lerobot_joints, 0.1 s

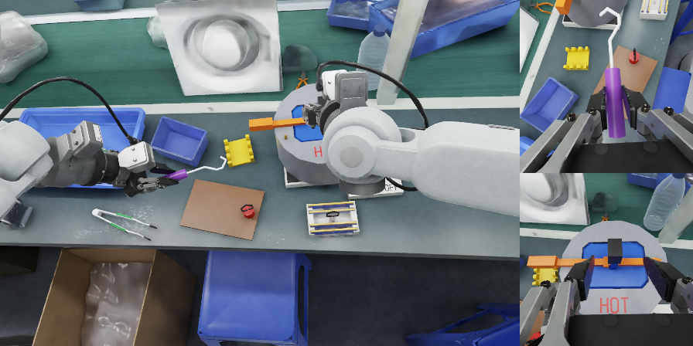R joints -123 -64 102 105 153 -8 64, 593 9 242, 70 9 -71, 12 -99 -1, 60. L joints 71 55 -13 -104 -88 -8 49, 442 318 209, 30 -42 -86, -92 -38 -14, 18. Camera 141 34 850, 44 15 -89, 8 -99 -12
{"right_j1.pos": -122.7, "right_j2.pos": -64.1, "right_j3.pos": 101.7, "right_j4.pos": 105.1, "right_j5.pos": 153.1, "right_j6.pos": -7.8, "right_j7.pos": 64.1, "right_grip.pos": 60, "left_j1.pos": 71.1, "left_j2.pos": 55.1, "left_j3.pos": -12.6, "left_j4.pos": -104.1, "left_j5.pos": -87.5, "left_j6.pos": -8.4, "left_j7.pos": 49.3, "left_grip.pos": 18}

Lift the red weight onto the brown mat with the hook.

{"right_j1.pos": -124.9, "right_j2.pos": -63.6, "right_j3.pos": 104.1, "right_j4.pos": 105.1, "right_j5.pos": 151.8, "right_j6.pos": -8.7, "right_j7.pos": 65.9, "right_grip.pos": 60, "left_j1.pos": 75.3, "left_j2.pos": 53.9, "left_j3.pos": -12.5, "left_j4.pos": -102.9, "left_j5.pos": -91.0, "left_j6.pos": -5.3, "left_j7.pos": 49.1, "left_grip.pos": 0}
